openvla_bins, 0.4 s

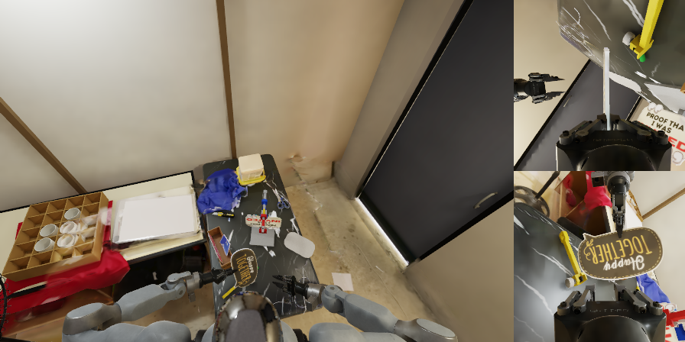R 86 542 1141, -81 -1 59, -7 -99 -12, 30. L -108 505 1166, 90 -8 42, -43 -19 88, 6. Camera 1398, 1 -66 -75

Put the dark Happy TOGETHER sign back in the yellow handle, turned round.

119 110 123 72 125 116 76 128 127 126 151 115 178 0
